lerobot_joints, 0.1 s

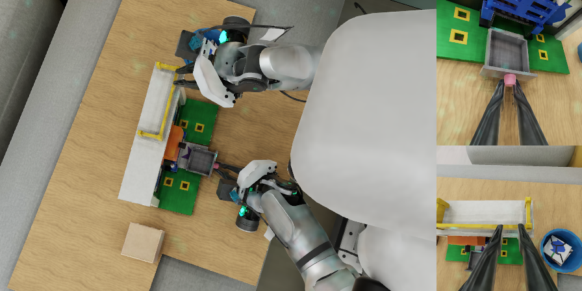R joints -35 -10 21 -22 8 -23 81, 339 -83 222, 76 15 -64, 14 -99 -7, 16. L joints -7 1 -42 12 -41 32 -5, 241 8 42, 83 -19 -52, 5 -91 42, 10. Camera 202 130 955, 6 -17 -98, -94 -34 0
{"right_j1.pos": -35.3, "right_j2.pos": -9.8, "right_j3.pos": 21.0, "right_j4.pos": -21.9, "right_j5.pos": 7.9, "right_j6.pos": -22.6, "right_j7.pos": 81.2, "right_grip.pos": 39, "left_j1.pos": -7.0, "left_j2.pos": 1.3, "left_j3.pos": -42.5, "left_j4.pos": 11.8, "left_j5.pos": -41.0, "left_j6.pos": 31.9, "left_j7.pos": -4.5, "left_grip.pos": 24}

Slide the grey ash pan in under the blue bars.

{"right_j1.pos": -36.1, "right_j2.pos": -10.1, "right_j3.pos": 20.6, "right_j4.pos": -20.1, "right_j5.pos": 8.2, "right_j6.pos": -22.0, "right_j7.pos": 80.1, "right_grip.pos": 41, "left_j1.pos": -7.8, "left_j2.pos": -0.8, "left_j3.pos": -42.0, "left_j4.pos": 14.0, "left_j5.pos": -40.9, "left_j6.pos": 32.7, "left_j7.pos": -5.7, "left_grip.pos": 0}
